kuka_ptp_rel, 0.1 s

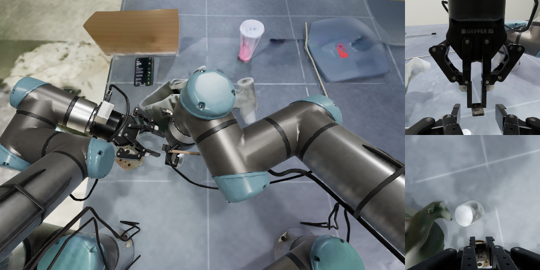R joints 118 -103 127 -126 -77 -47, 270 86 183, 6 30 -95, -98 22 1, 18. L joints 78 -103 143 -129 -150 -88, 277 120 189, -19 -84 -50, -97 23 0, 52. Camera 72 2 749, 38 0 -92, 1 -100 0

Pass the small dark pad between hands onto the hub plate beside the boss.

R: GRIP(0.5)
L: PTP_REL {A1 -0.07, A2 0.06, A3 0.09, A4 -0.27, A5 0.00, A6 -0.14}
L: GRIP(52.6)
